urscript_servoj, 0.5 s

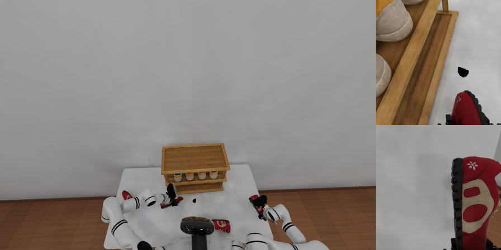R joints -9 59 -108 -106 53 61 1, 228 -493 111, 23 -18 -96, 36 -90 26, 43. L joints -52 -67 155 98 -72 -31 12, 362 109 137, 27 -41 -87, -94 -29 -15, 45. Camera -85 46 1366, 70 -4 -72, -6 -100 -1
servoj([-0.1618, 1.0358, -1.8840, -1.8438, 0.9257, 1.0610, 0.0195]) # right
rq_move(78) # right
servoj([-0.9049, -1.1680, 2.7068, 1.7156, -1.2637, -0.5468, 0.2013]) # left
rq_move(71) # left

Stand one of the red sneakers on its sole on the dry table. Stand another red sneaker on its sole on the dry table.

servoj([-0.8338, 1.3811, -1.8875, -1.9429, 0.1087, 0.2910, -0.3669]) # right
rq_move(255) # right
servoj([-0.2020, -1.0868, 2.4346, 2.1192, -0.2676, -0.4834, 0.0943]) # left
rq_move(255) # left
